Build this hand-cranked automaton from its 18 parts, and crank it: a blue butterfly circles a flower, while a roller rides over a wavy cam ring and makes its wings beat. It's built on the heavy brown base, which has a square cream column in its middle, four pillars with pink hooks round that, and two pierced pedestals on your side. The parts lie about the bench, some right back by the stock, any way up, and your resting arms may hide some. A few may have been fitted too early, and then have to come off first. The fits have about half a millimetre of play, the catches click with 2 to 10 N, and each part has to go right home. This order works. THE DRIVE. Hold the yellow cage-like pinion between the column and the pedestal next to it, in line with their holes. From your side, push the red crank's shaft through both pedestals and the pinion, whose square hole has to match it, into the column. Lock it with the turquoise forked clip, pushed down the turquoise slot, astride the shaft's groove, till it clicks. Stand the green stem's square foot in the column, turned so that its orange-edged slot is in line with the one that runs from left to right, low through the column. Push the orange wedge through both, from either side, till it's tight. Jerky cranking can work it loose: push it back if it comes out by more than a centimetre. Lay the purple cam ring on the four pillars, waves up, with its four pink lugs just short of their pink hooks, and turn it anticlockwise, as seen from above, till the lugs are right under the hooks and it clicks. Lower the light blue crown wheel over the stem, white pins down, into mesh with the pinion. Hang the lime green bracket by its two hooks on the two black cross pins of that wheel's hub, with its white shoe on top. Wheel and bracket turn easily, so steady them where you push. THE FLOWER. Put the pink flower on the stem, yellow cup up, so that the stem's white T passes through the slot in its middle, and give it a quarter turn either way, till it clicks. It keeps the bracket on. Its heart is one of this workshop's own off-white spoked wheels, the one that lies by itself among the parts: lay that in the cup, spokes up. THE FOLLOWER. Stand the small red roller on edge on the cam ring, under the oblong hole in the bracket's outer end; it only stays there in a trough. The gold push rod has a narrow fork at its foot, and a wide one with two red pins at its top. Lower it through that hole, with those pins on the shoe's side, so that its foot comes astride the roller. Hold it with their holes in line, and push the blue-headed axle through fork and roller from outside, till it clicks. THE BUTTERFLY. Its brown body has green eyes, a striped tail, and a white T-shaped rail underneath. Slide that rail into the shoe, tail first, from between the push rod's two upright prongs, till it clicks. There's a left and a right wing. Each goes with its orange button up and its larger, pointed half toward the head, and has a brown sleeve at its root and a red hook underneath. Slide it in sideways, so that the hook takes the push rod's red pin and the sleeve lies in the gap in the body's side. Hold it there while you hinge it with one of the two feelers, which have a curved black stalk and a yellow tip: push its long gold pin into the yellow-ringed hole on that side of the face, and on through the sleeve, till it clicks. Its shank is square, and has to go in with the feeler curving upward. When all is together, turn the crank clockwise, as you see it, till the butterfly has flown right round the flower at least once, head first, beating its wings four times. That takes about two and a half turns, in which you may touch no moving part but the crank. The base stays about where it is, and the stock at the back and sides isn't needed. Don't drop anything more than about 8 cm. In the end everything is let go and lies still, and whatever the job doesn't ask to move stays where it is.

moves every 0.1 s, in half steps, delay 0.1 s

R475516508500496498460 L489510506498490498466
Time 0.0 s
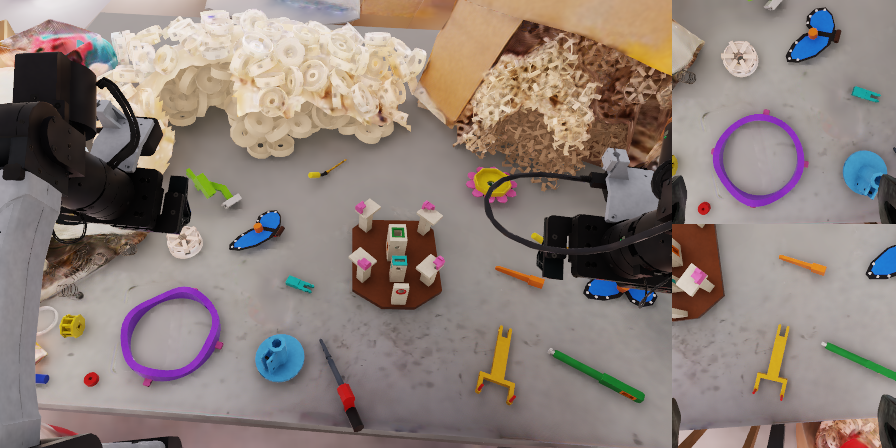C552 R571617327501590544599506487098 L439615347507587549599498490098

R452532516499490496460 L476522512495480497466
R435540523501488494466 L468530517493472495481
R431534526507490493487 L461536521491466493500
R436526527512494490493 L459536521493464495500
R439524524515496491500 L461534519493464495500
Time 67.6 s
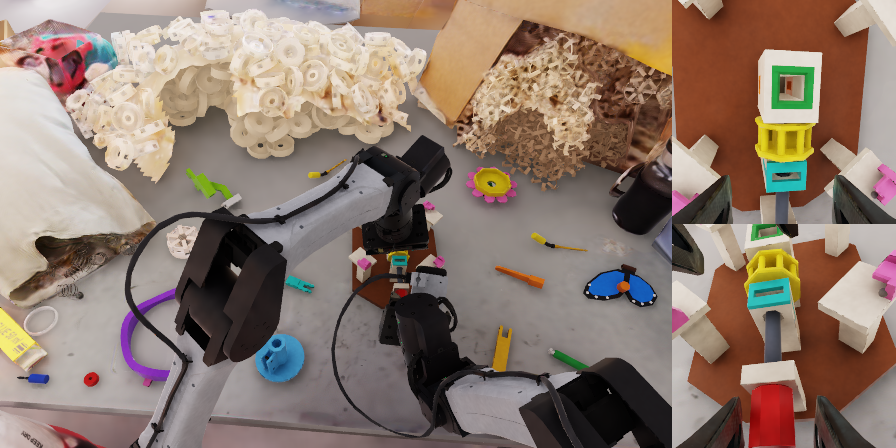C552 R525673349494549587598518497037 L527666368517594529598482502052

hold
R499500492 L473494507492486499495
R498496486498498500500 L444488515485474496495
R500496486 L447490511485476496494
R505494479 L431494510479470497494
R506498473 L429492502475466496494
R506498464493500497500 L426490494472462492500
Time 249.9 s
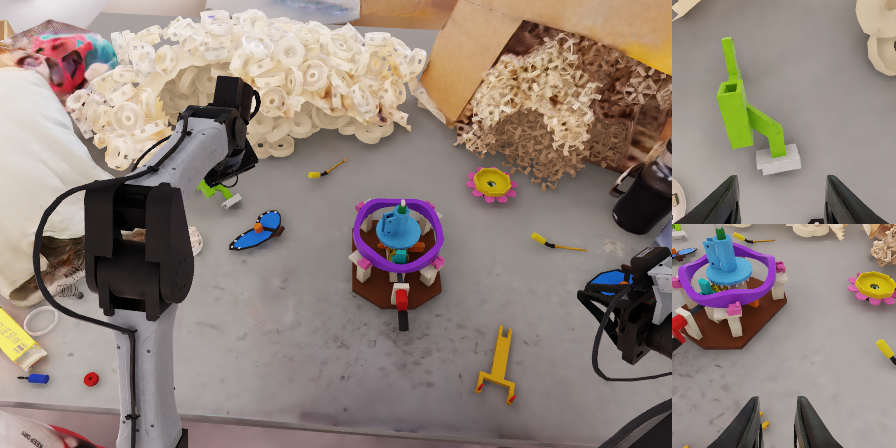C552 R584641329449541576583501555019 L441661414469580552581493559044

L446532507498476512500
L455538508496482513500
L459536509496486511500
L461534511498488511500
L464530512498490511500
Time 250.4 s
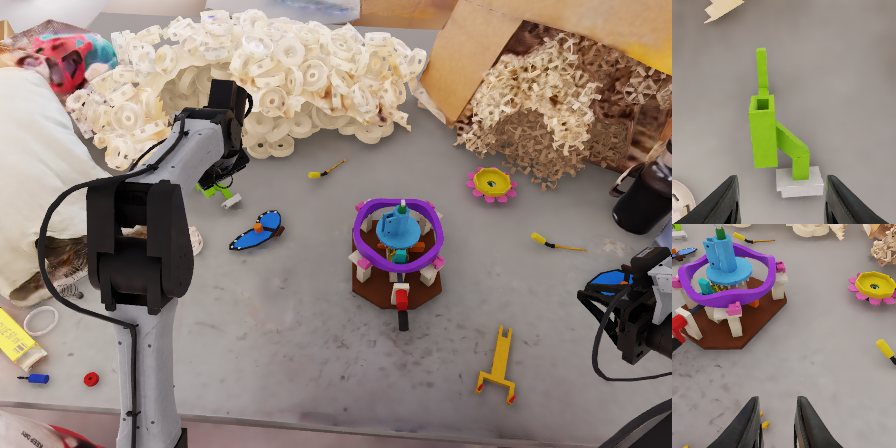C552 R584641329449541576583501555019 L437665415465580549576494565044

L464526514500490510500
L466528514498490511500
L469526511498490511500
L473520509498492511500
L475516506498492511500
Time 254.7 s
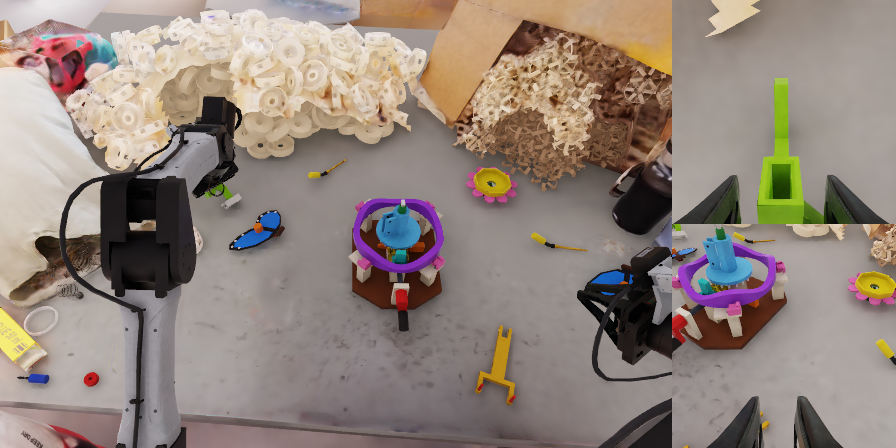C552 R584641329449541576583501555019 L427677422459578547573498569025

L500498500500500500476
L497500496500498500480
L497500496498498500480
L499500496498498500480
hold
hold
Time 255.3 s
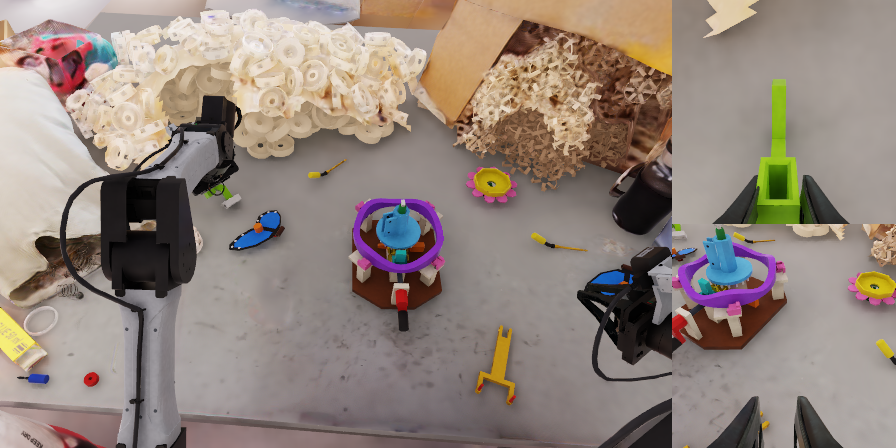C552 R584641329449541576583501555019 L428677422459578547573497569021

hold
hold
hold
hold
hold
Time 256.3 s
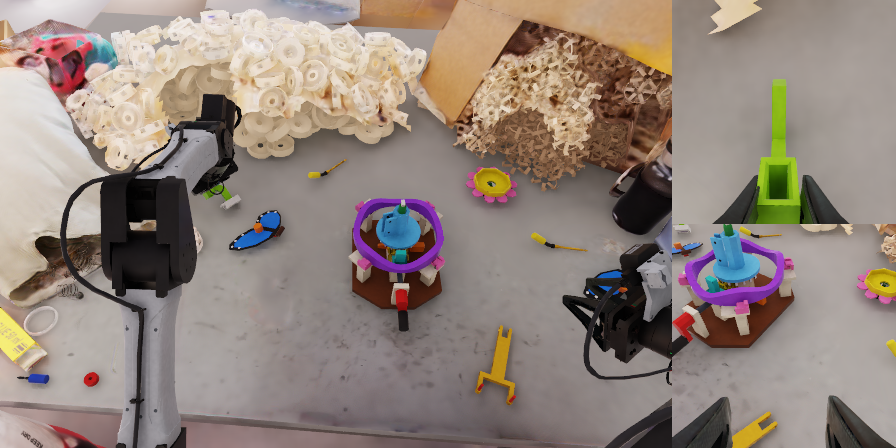C552 R576640330447546571580501559048 L428675421459579545572499569021

R421518489463496484500 L518446499505502495490
R437526488465500486500 L522446498507504493490
R439530486464506482500 L548440494511506480490
R441530488465510475500 L571434486515508469490
R452528490472510478500 L571430486517508469490
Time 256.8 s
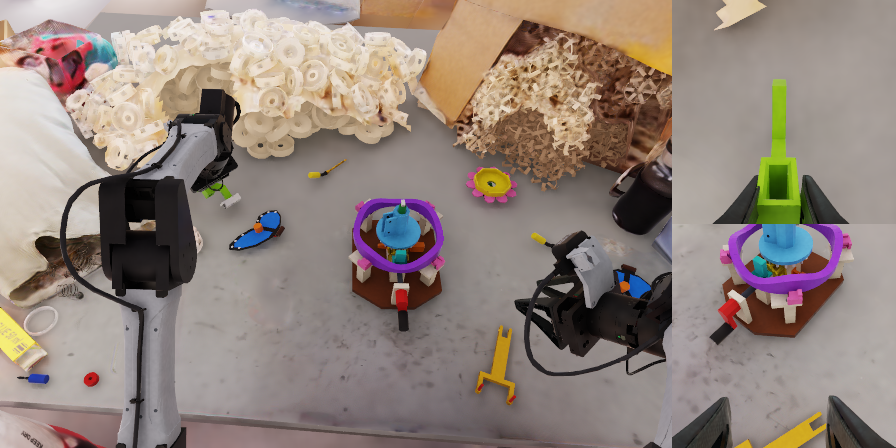C552 R559642327448564557576505564048 L430675419463582543572497569020

R456522493479518473500 L583418478518510463490
R459522497483526468500 L591416477519510458490
R466518502487524472500 L580428479518508463490
R471502509500532474500 L585430474518508461490
R479496518508540474500 L590432471517510457490
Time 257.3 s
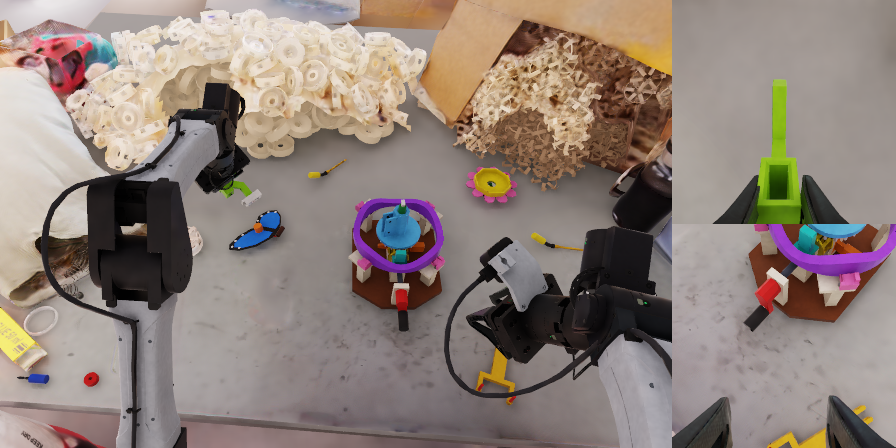C552 R546644324461577551579499562048 L442668414480586546572481567020

R479496520511538478500 L581434474516508461490
R480480526520540487500 L584426472517510459490
R487472533527546493500 L590422469517510457490
R489470532530542497500 L582428468515510459490
R483460533535540502500 L587424465515510457490
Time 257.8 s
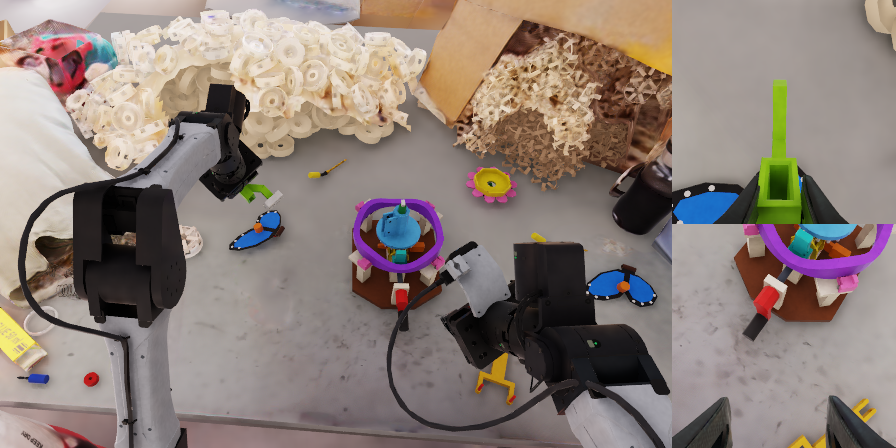C552 R536644324475576559585488551048 L454664406499589546568466566020

R484452535538542508500 L588426459513510455490
R485454533534536510500 L580430458511510460490
R485448531537536516500 L583428454511512458490
R485446529538536522500 L585426449511512456490
R480448526536532522500 L579430450509512458490
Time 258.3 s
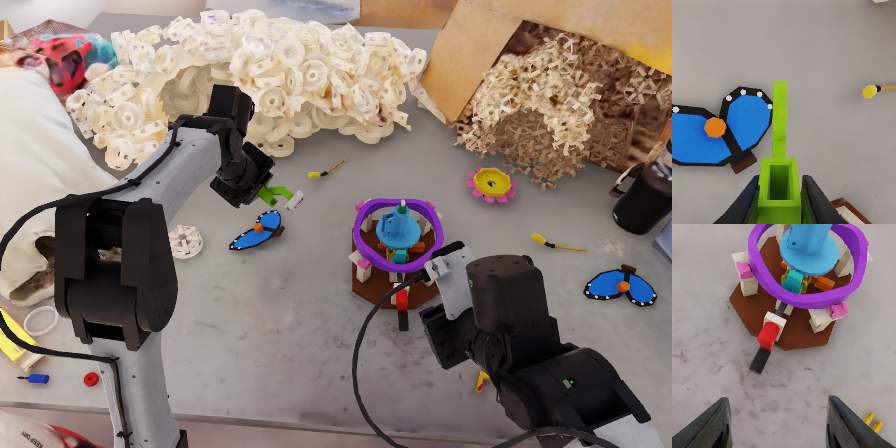C552 R530640326481566572592486537048 L465659397518588545561455565020

R480444524537530526500 L580428446509512456490
R481440521538530530500 L581428442509514454490
R483442519535528529500 L576432443507514456490
R482440515534528533500 L577430438505514457490
R482440513532528535500 L579428436505514455490
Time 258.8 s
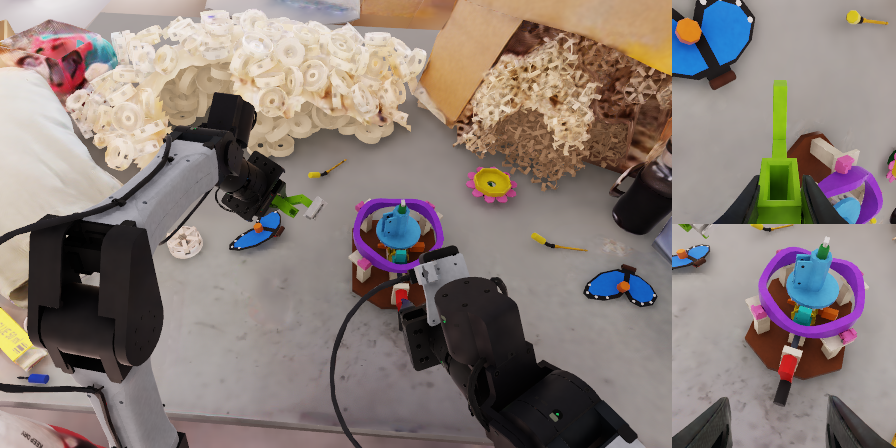C552 R523634326480553582596493527048 L476654386536584541553445565020

R484444511530524535500 L572434435505514457490
R485444509531524537500 L571432427503516455490
R485442507531524541500 L571430425501516455490
R485444505529522540500 L565434430501516457490
R484444503527522542500 L566434422501518455490
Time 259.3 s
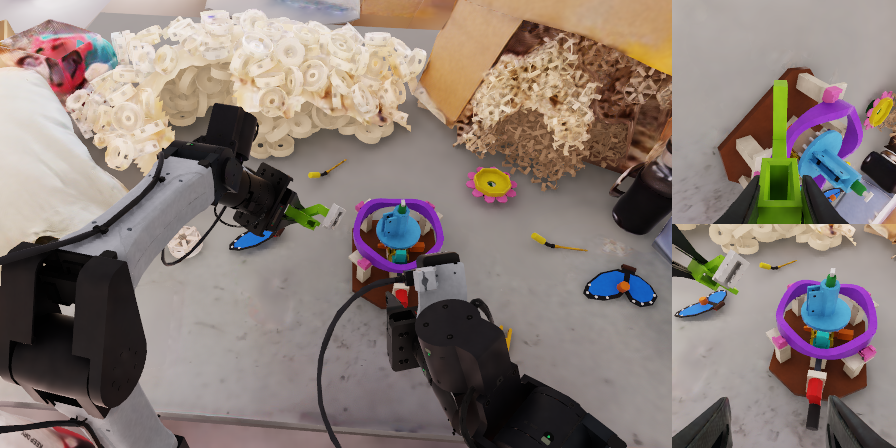C552 R517629324478541589597507521048 L485649373553578534544440567020

R486442502526522544500 L563434416498520454490
R488446500523522543500 L559438419499518456490
R489448498524520545500 L559434417497520456490
R489448496522520547500 L556434412494520454490
R491452495520520545500 L551438416495520458490
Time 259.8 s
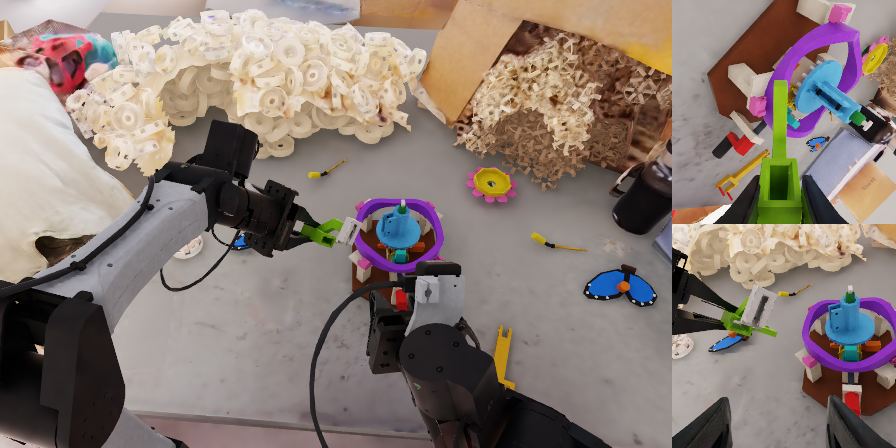C552 R512624322476529592596524518048 L492645360568569525537438570020

R491452495518518546500 L546440413495522458490
R493456495517518544500 L543442416495522460490
R495462495515516542500 L539446418496522462490
R497464496514516538500 L535448429496520464490
R499466506512516535500 L530452450501516471490
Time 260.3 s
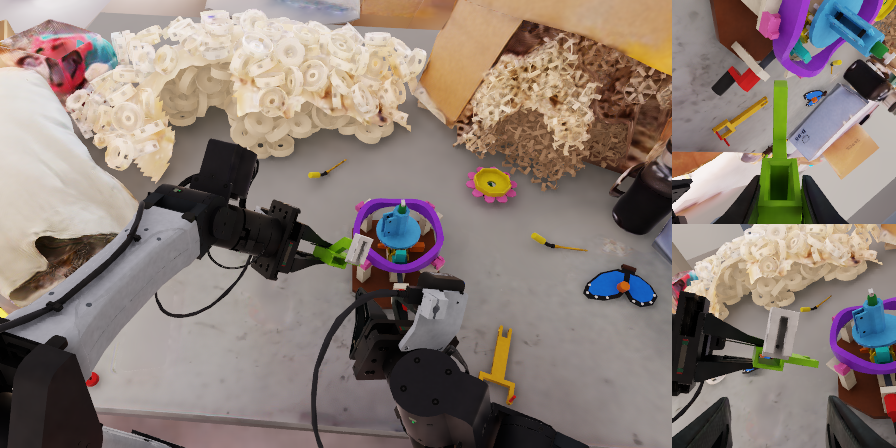C552 R509620320474519595590540516048 L497641347579560515532439573020

R496470515512516535500 L523458466504514477490
R498474523511514527500 L520462474507512481490
R500478526510512521500 L517464479509510482490
R504480526509510517500 L517466479509510482490
R504482524509508515500 L517466479510510484490
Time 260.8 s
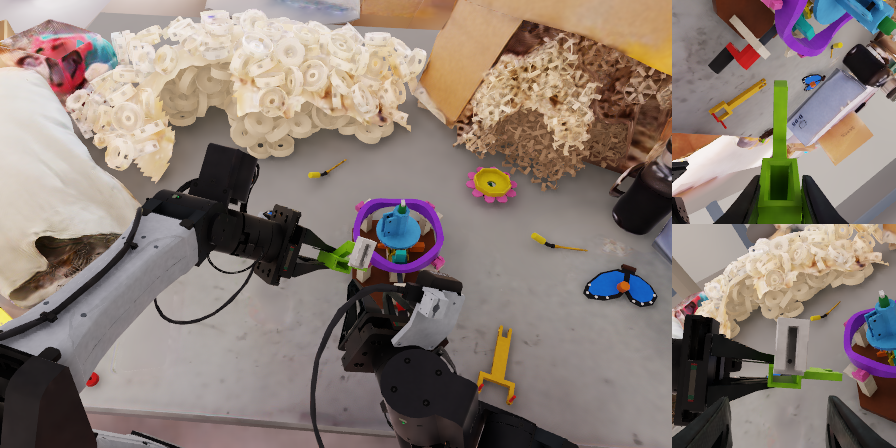C552 R507619323477516596587547513048 L498640345581557514530439573020

R502478522509504515500 L515468481508510487490
R500482522508504513500 L510476488506508489490
R499484520508504511500 L505490495503504493490
R498482512508504509500
R501482508508504509500
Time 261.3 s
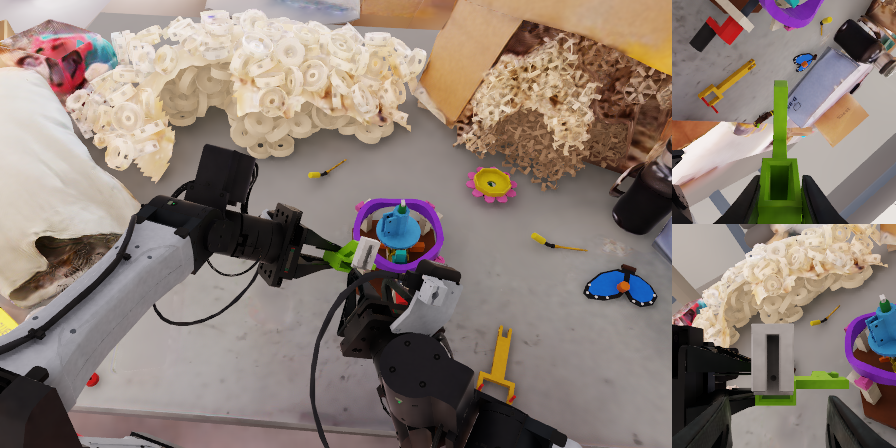C552 R507619326477515596586550513048 L500635343585551512529434570020

R503482506508504509500
R505480505508504509500
R505480505508504509500
R505484505505504507500
R505490503505504505500
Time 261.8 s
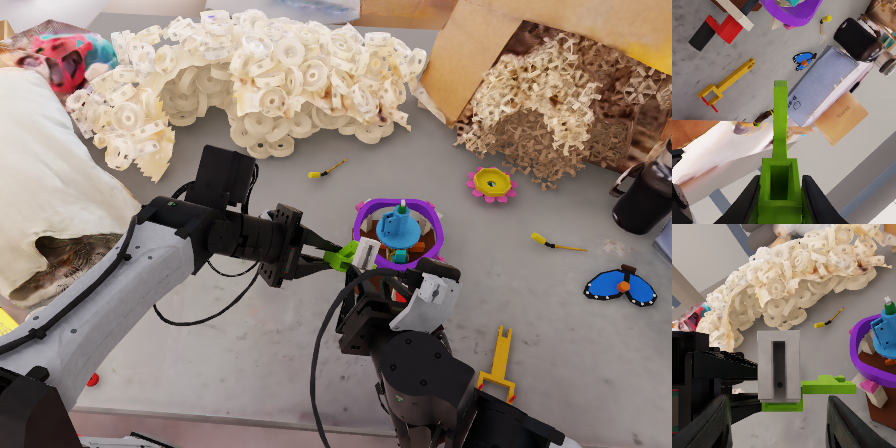C552 R507617326477512597584552514048 L500635343585550512529434570020

R504494501
R504498501
hold
hold
hold
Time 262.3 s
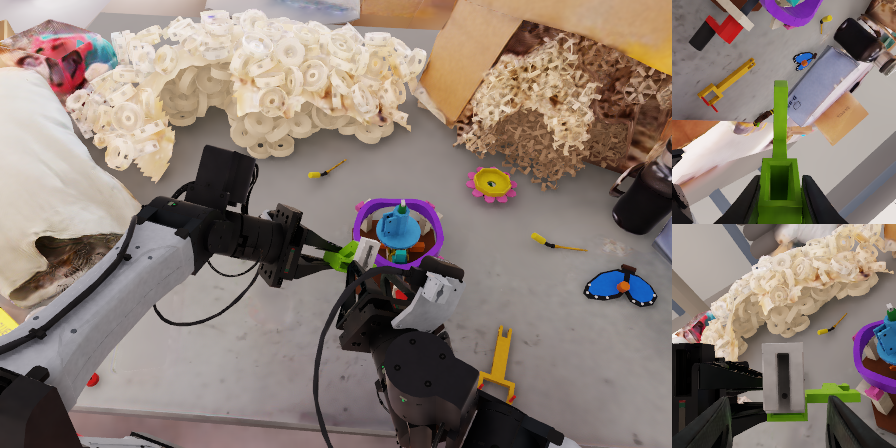C552 R507616327478510597584553514048 L500635343585550512529434570020

hold
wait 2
R499504504
R497504509499500496500
R496504515
R494502515
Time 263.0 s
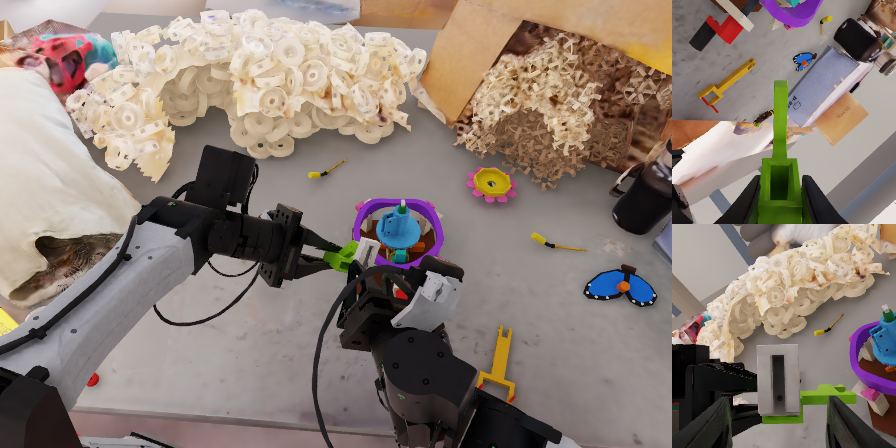C552 R508617328480511597585551512048 L500635343585551512529434570020

R492496515
R490492516500496502500
R489492516
R489490518500496502500
R487484516
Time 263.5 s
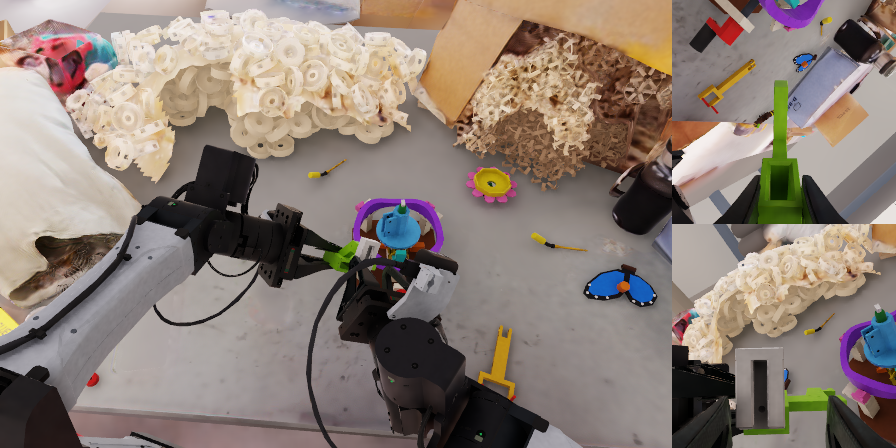C552 R508620331481514597587549510048 L500635343585551512529434570020

R487478518505496503500
R486474513505496505500
R486470514505496505500
R489470516505496505500
R490470514505496505500
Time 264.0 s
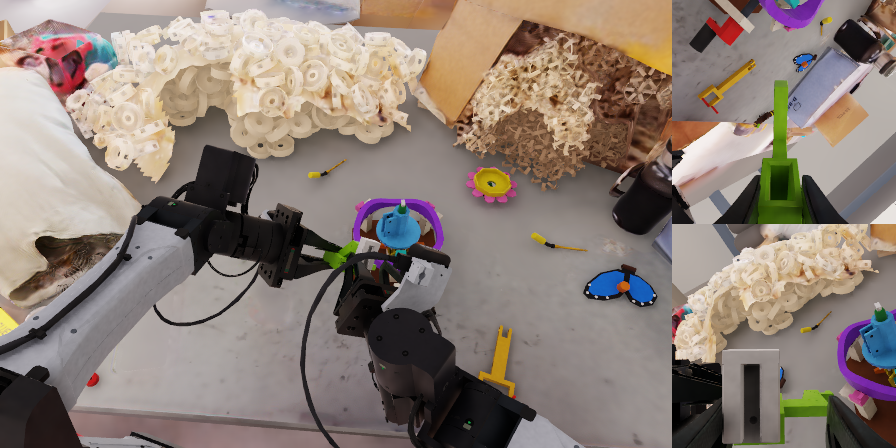C552 R507621334482515597588547509048 L500635343585551512529434570020

R489474508505496505500
R488472504505496507500
R488472502505496507500
R490472502505496507500
R490472502505496507500
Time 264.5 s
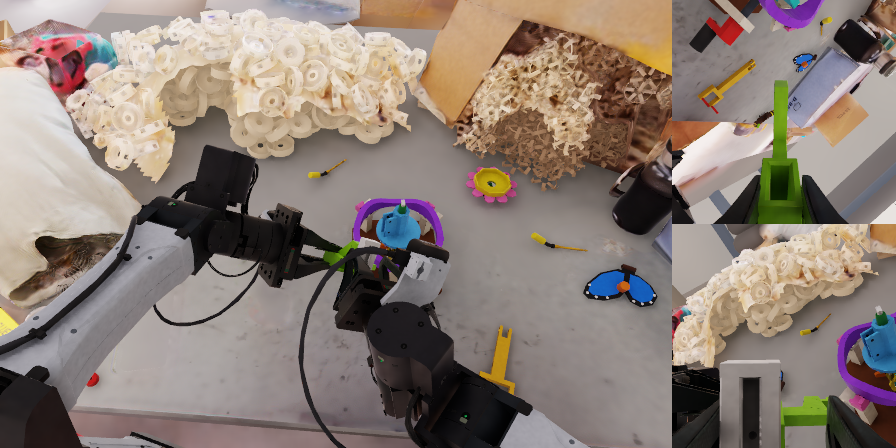C552 R507621335482514597588547509048 L500635343585551512529434570020

R490478502503496506500
R494486501
R496496501
hold
hold
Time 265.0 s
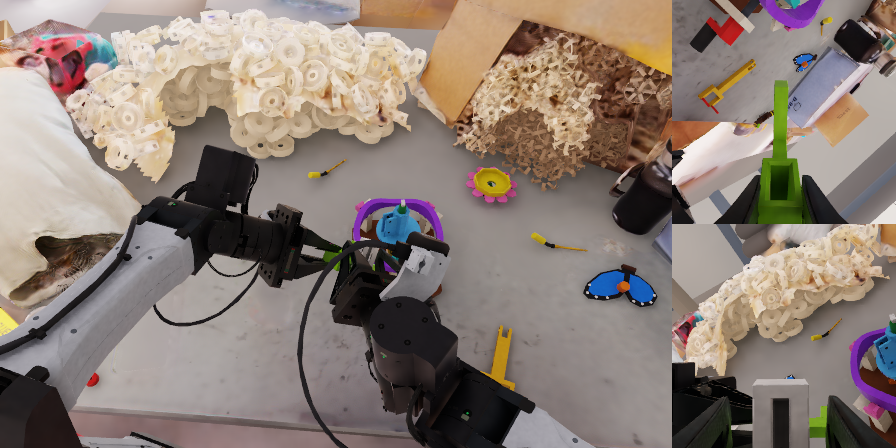C552 R506618335480512597586550512048 L500635343585551512529435570020

hold
hold
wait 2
R502502500500502500460
R502502500500502500460
R502502500500500500471
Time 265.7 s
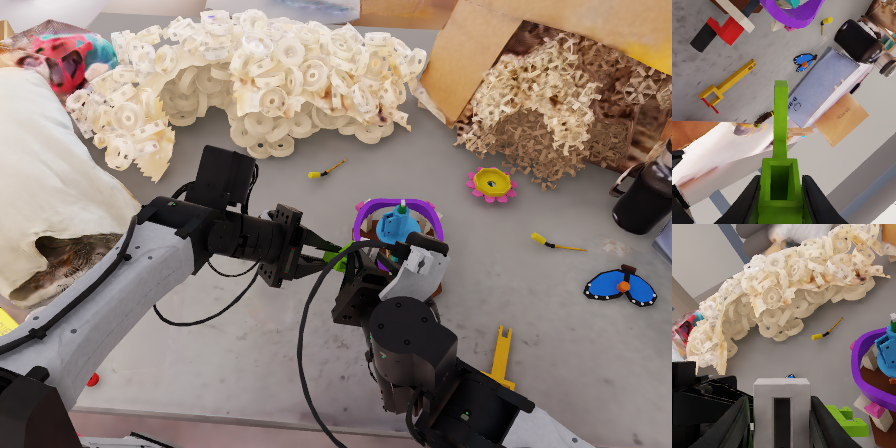C552 R506618335481512597586549511023 L500635343585551512529435570020

R500502500500500500478
R500502500500500500478
R500502500500500500478
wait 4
L500500500500502500515
L500500500500502500515
L500500500500502500513
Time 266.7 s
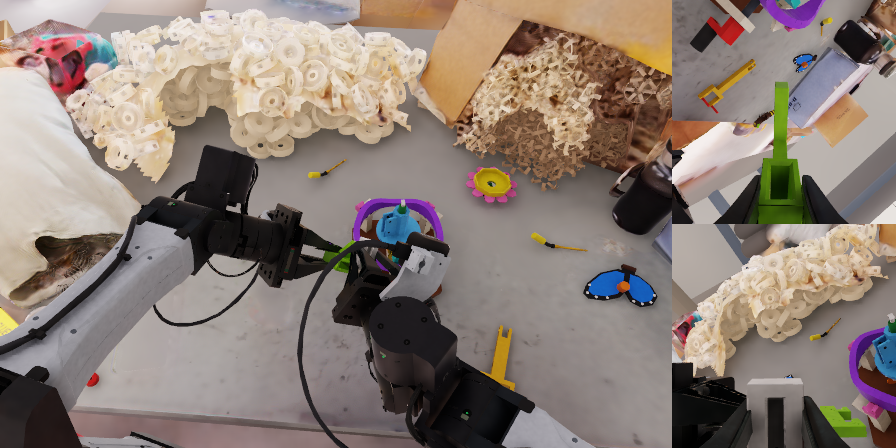C552 R506618335480512597586549511023 L500635343585551512529435570033

hold
hold
hold
hold
hold
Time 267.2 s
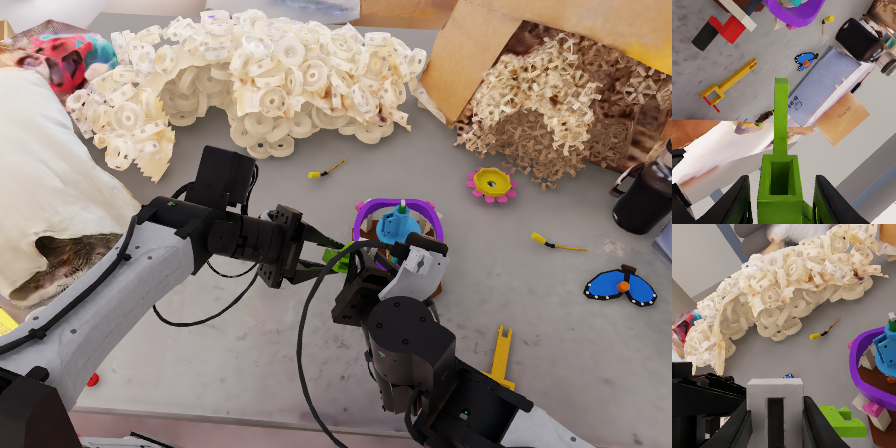C552 R506618335480513597586549511023 L500636342585551512530435570033

hold
hold
hold
hold
R500496500
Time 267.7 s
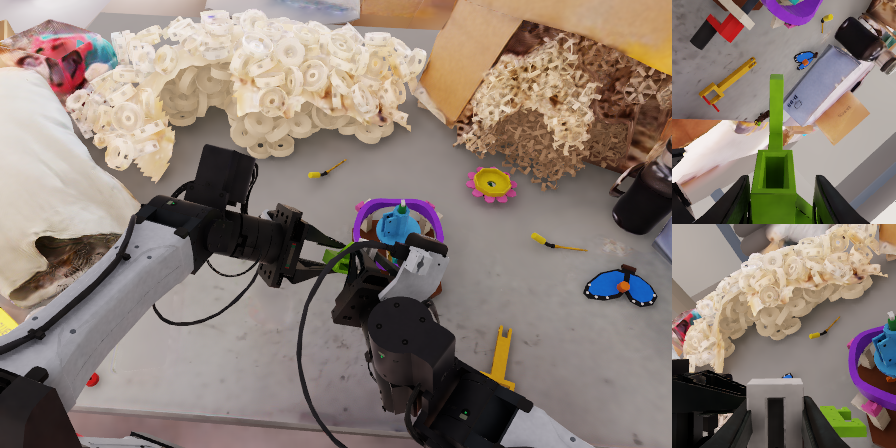C552 R506619335480513597586549511023 L500635343585551512529434569033

R500496500
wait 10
L494498501
L488494502
L486492500
L482492499
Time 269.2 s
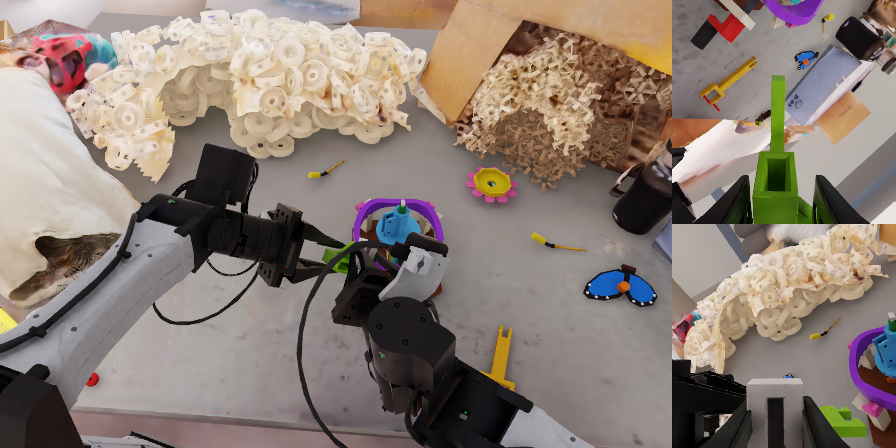C552 R506618335480513597586549511023 L500634343585551511530434569033

L479494495
L479492493
L475488494
L474484492
L472484490
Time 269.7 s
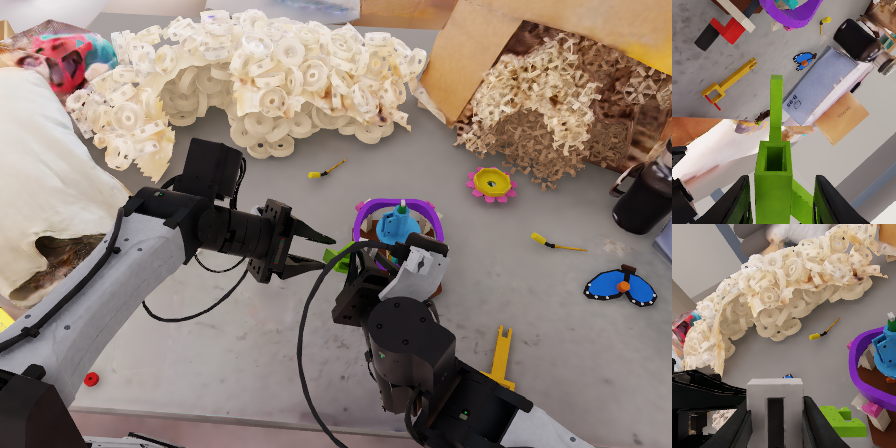C552 R506618335481513597586549511023 L496633343585551512529434570033

L472486489
L471484487
L471484487
L480488487
L482492487
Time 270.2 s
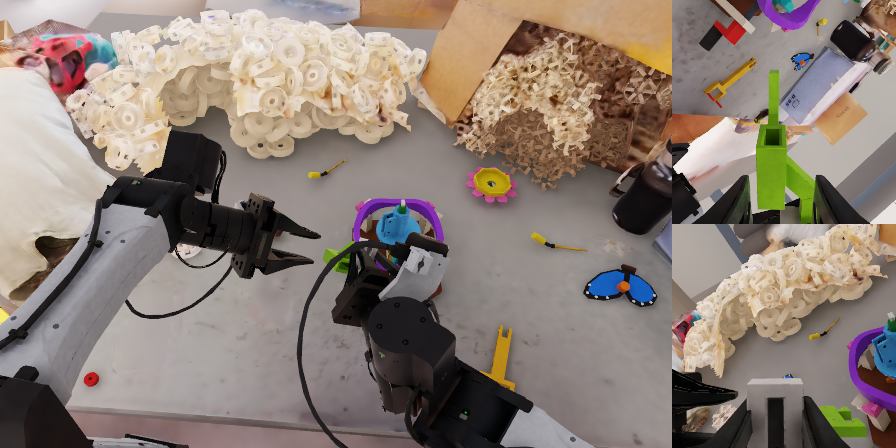C552 R506618335481513597586549511023 L491630343585551512529434569033

L484494487
L482492489
L482490491
L482490491
L482492491
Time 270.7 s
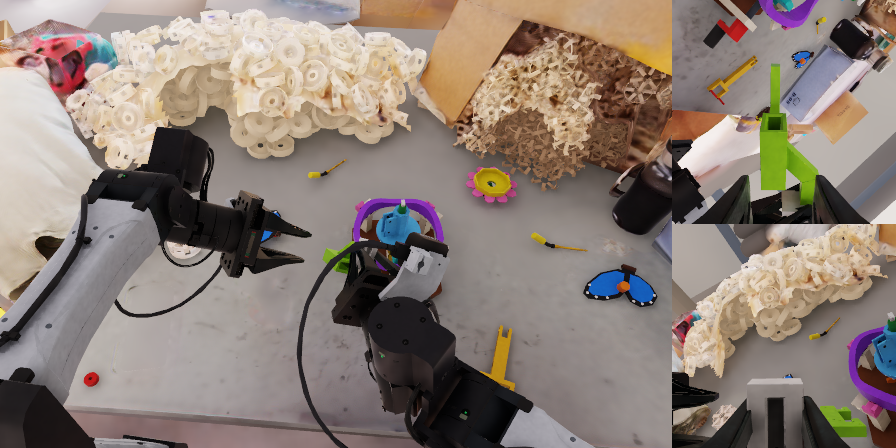C552 R506618335481513597586549511023 L488628342585551512530434569033

L486496490
L492500491
L496502490
L497502492
L497502494
